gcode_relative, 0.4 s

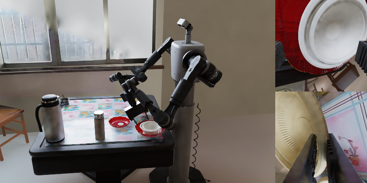R 388 -73 78, -46 21 -86, 78 -37 -51, 11. L 376 277 109, -42 -5 -91, -89 -17 42, 80. Camera 567 1775 878, -10 -93 -34, -99 11 0

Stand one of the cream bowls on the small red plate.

T1 G91 G1 X130.1 Y90.5 Z20.4 A0.9 B1.0 C-36.2 S6.9
